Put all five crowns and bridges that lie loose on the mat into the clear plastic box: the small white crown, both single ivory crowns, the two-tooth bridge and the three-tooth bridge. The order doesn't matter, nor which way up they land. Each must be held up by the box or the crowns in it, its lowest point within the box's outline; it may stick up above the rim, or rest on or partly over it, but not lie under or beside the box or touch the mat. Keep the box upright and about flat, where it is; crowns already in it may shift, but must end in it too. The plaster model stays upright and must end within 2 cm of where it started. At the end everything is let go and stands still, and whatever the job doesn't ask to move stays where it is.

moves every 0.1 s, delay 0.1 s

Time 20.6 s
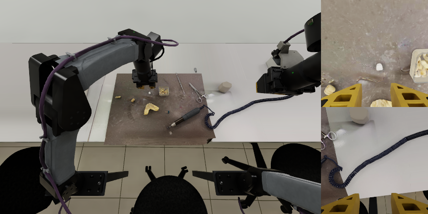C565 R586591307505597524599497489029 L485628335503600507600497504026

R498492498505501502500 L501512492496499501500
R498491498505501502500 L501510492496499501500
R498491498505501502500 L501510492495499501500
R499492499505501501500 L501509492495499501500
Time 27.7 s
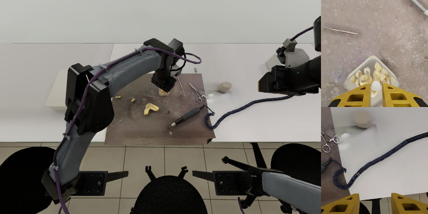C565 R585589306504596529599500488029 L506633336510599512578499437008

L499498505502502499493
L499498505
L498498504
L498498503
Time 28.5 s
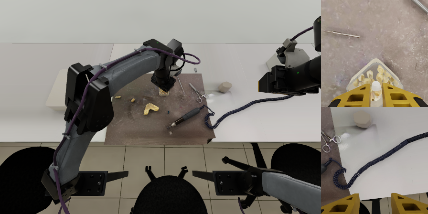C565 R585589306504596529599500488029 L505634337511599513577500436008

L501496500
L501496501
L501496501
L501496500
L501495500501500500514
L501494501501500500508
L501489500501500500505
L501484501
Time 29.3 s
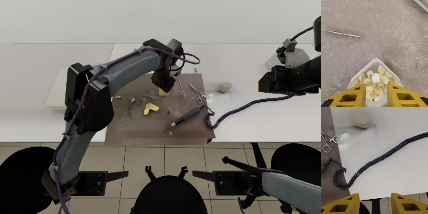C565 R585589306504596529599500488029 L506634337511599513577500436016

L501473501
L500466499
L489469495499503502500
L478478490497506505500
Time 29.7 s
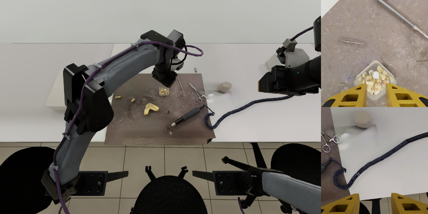C565 R585589306504596529599500488029 L508623340515597518576500436016

L456491485494514509500
L439493483495521510500
L423497481495528510500
L419499483496534509500
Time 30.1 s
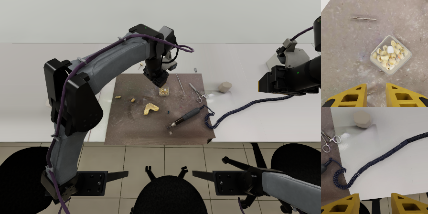C565 R585589306504596529599500488029 L490623335506599509566502425016

L421507486497539507500
L424515488497542506500
L431521488496541505500
L437522489496539504500
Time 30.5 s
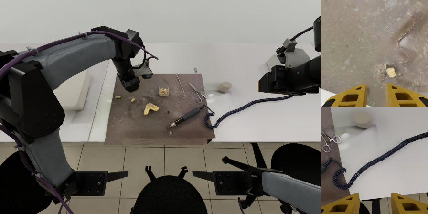C565 R585589306504596529599500488029 L462626330501600501539501408016

L454516493497532502500
L467511494499526501500
L485504497500519500500
L495500496500512500500
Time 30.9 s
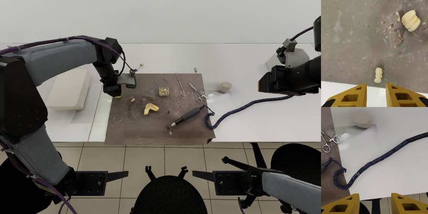C565 R585589306504596529599500488029 L448632329500600498515498401016

L500498497500507500500
L500498496500504501500
L500498495
L499498494
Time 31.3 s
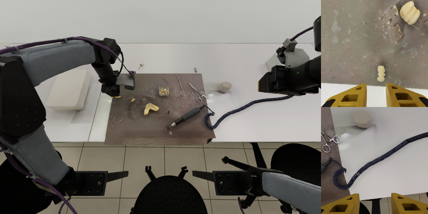C565 R585589306504596529599500488029 L448632330500600499510499401016

L499499494
L499500495
L500501496
L499501498
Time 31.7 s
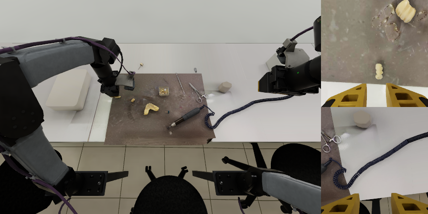C565 R585589306504596529599500488029 L448631329500600500509500400016

L499501498
L499501498
L500501498
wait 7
L499506498499500500512
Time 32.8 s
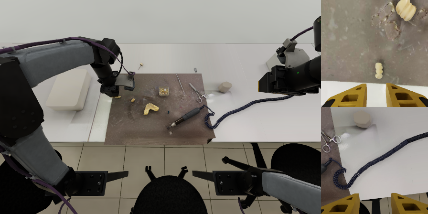C565 R585589306504596529599500488029 L448631329499600499509499400016

L499511497499500500512
L499515497499500500507
L500516501
L501515506
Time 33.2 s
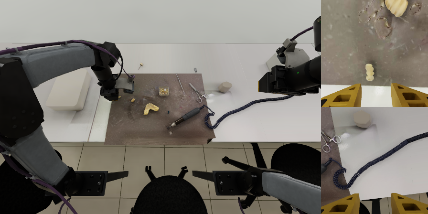C565 R585589306504596529599500488029 L447634325498600495509496401027

L502514509503500498500
L502513509503500498500
L502513509503500498500
L503512508
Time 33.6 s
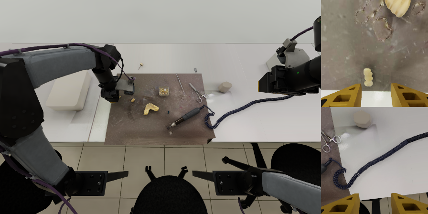C565 R585589306504596529599500488029 L447636326498600497509497400027

L503510507
L503509508
L503509507
L503509506
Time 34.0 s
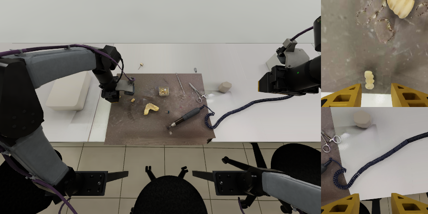C565 R585589306504596529599500488029 L447637326499600498509498400027

L503509506
L502508505
L502508502
L502506501
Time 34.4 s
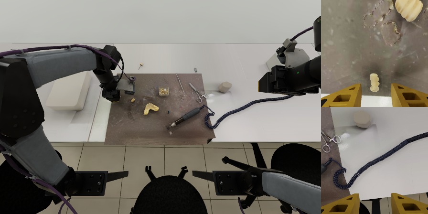C565 R585589306504596529599500488029 L447638327499600499509499400027

L501503500
hold
hold
hold
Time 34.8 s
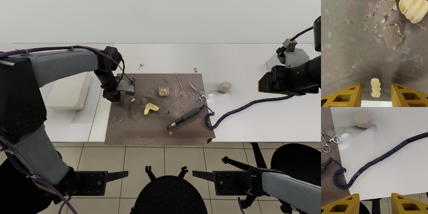C565 R585589306504596529599500488029 L447639328499600499509499400027

L501500499499500500473
L501500499499500500473
L501500499500500500490
L500499500500500500492
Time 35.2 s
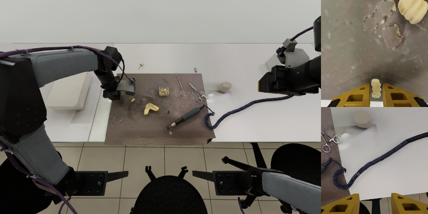C565 R585589306504596529599500488029 L448639328499600499509499400009

L500500500500500500492
L500500499500500500492
L501490499
L500480500
L502462500
L505444501500498500492
L521441503502494499492
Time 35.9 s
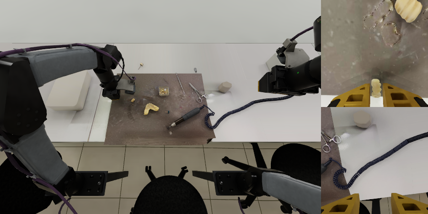C565 R585589306504596529599500488029 L448634329499600498509498400009

L535444500503489498492
L558460497503484496492
L572473497502478495492
L582487501502473494492
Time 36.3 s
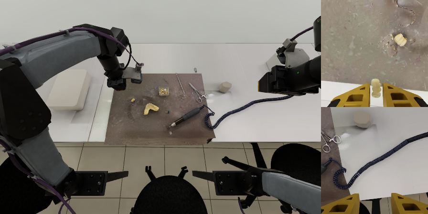C565 R585589306504596529599500488029 L464620331503600505516504401009

L584499504501469494492
L580507504500468494492
L575507506501468494492
L560508506501472495492
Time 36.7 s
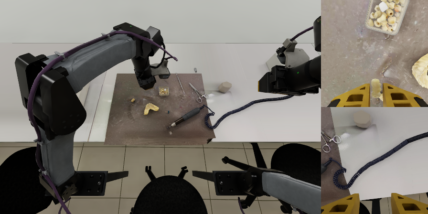C565 R585589306504596529599500488029 L493623333508599508537504407009

L547509505501475495492
L525511502500482497492
L510512502501487499492
L504511503502491499492
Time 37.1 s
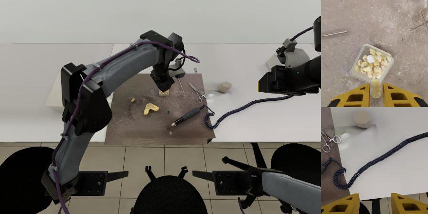C565 R585589306504596529599500488029 L504628333509599508552502414009

L503512504502493499492
L503509505503495499492
L505504507504496498492
L505502507504497499492
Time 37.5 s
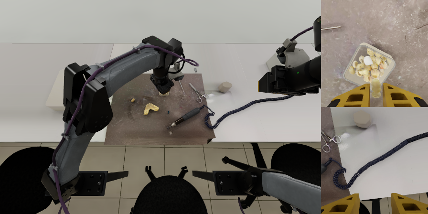C565 R585589306504596529599500488029 L503632333508599507554502416009

L504499506504497499492
L504499506503497499492
L504499506503497499492
L504499505503497499492
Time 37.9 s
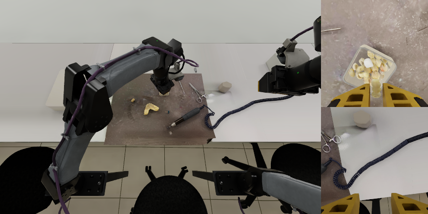C565 R585589306504596529599500488029 L504632333509599508555502416009

L503499505503497499492
L502499504503498500492
L501499502
hold
